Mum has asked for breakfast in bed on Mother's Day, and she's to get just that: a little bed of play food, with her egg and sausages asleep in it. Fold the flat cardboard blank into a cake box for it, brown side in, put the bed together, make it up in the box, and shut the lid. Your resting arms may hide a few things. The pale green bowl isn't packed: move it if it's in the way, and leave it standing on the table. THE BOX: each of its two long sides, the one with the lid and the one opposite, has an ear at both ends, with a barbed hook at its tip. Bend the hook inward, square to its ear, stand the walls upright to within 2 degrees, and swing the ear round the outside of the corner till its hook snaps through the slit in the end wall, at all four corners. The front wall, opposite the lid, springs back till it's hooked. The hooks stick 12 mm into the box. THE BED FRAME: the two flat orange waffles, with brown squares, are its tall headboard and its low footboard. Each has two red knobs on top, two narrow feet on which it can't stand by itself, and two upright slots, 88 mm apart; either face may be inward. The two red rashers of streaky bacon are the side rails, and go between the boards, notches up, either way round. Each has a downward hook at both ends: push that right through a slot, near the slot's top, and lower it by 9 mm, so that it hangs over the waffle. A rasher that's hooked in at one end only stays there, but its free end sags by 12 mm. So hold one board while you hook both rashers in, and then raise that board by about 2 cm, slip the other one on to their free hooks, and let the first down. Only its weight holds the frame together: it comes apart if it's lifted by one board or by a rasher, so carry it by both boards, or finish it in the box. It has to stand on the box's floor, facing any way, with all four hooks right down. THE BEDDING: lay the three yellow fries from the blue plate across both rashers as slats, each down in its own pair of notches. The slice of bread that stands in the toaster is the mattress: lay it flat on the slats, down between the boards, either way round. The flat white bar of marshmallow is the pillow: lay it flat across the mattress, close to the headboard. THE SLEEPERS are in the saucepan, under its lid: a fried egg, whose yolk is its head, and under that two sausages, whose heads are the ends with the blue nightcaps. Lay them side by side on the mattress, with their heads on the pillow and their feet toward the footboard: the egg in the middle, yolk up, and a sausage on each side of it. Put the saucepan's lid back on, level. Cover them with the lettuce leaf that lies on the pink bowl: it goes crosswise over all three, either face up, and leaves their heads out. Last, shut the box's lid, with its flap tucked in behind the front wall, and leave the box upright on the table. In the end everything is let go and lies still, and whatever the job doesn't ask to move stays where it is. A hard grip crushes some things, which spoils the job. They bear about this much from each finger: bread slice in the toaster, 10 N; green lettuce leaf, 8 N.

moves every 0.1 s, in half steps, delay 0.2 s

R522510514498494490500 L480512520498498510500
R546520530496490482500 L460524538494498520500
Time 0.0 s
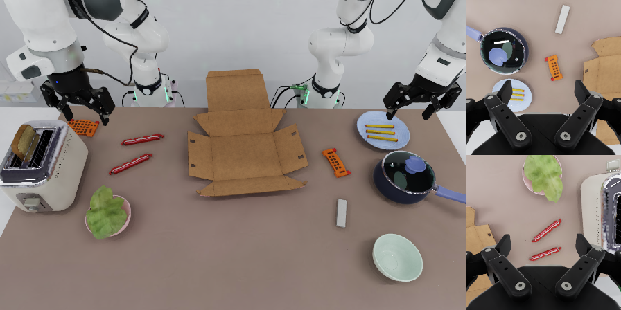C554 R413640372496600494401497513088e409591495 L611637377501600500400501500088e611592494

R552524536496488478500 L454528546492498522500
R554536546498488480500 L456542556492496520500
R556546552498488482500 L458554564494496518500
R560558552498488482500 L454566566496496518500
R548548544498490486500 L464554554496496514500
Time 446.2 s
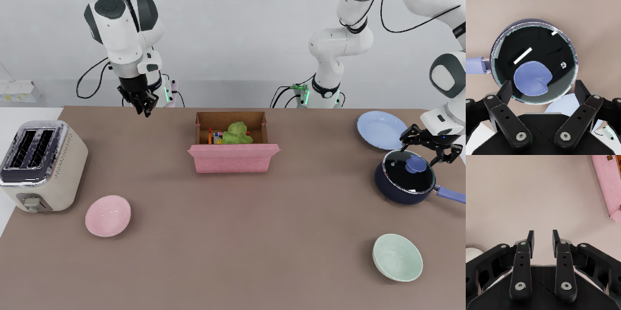C554 R431677417499600500590500456028e376596523 L647689383496600504416494554088e617593492

L524494490
L524494490
L524494492
L522496494
L516498496
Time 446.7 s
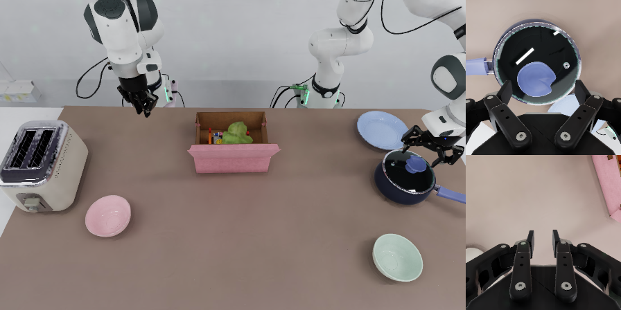C554 R430677417499600500590500456028e376596523 L648689382496600504417495555088e617593491

L508500498
hold
hold
L498498504
L498498506
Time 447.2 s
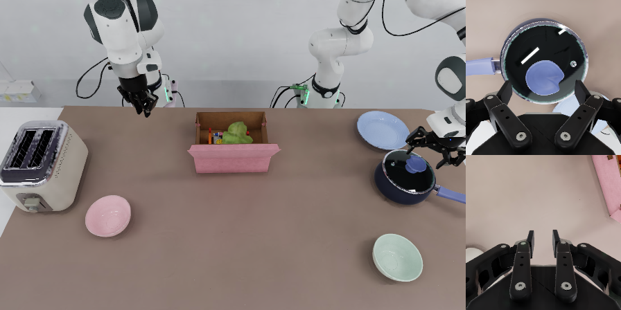C554 R430677417499600500590500456028e376596523 L651689381497600503417495556088e617594490

L498498506
L498498506
L498498504
L498498504
hold
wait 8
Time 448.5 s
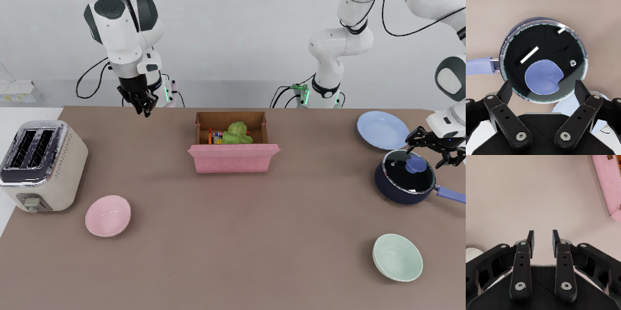C554 R430677417499600500590500456028e376596523 L651689381497600504418495556088e617594490

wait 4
L500520502
L498534502
L500544500
L500542496
L502542490
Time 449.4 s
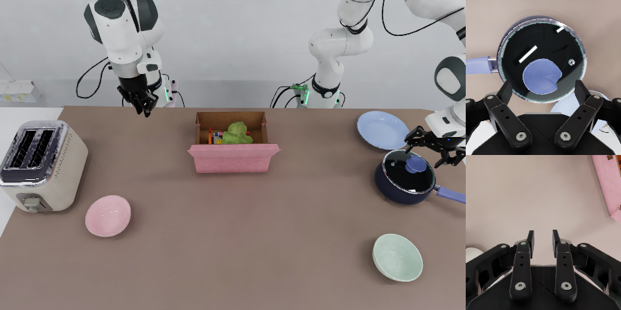C554 R430677417499600500590500456028e376596523 L650690382497600505418494556088e617593490

L502538488
L504536486
L504530484
L504524484
L504518484
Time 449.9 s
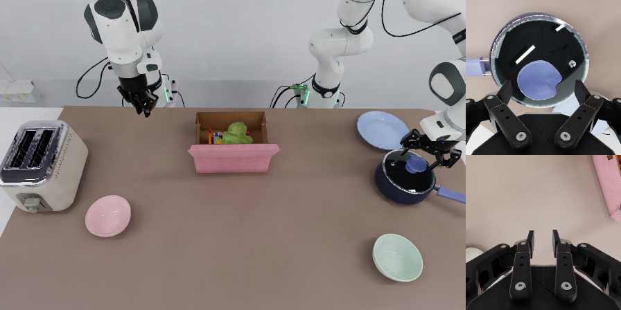C554 R430677417499600500590500456028e376596523 L650695384497600505418494556088e617594490

L504516484
L504514484
L504514484
L504514488
L502512492
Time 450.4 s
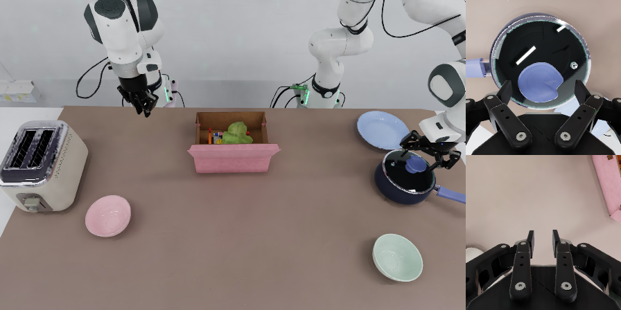C554 R430677417499600500590500456028e376596523 L650695383497600504418495556088e617594489

L500506496498500502460
L498502498498500502460
L498498500498500502460
L498496500500500502460
L498496500500500502460
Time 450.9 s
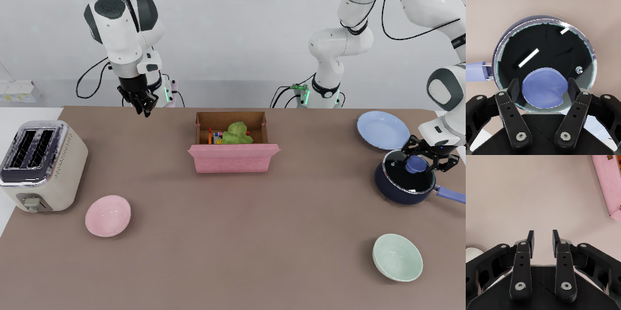C554 R430677417499600500590500456028e376596523 L651697381497600504418496556062e618594488

L498496500500500502460
L498496500500500502460
L498496500
L498496500
L498496500
L498496500
L502486498496500498490
L504476496492500494490
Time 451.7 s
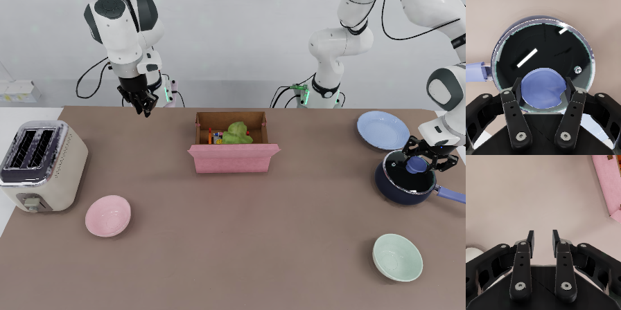C554 R430677417499600500590500456028e376596523 L651697381497600504417495556062e618594488

L504476496492500494490
L504478498492500494490
L502482504496500494490
L502486506496500494490
L502488506498500494490
